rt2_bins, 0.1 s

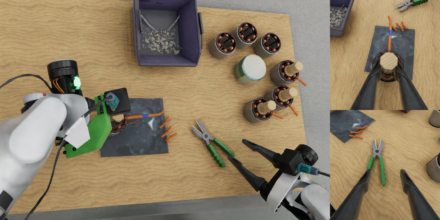R 209 -172 57, 68 55 -48, 63 -77 1, 40. L 274 64 94, 11 -78 -62, -99 -14 0, 17. Camera 161 202 712, 18 -33 -93, -10 -94 32

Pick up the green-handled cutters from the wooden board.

0 128 129 127 129 127 128 0 126 123 128 128 128 124 228
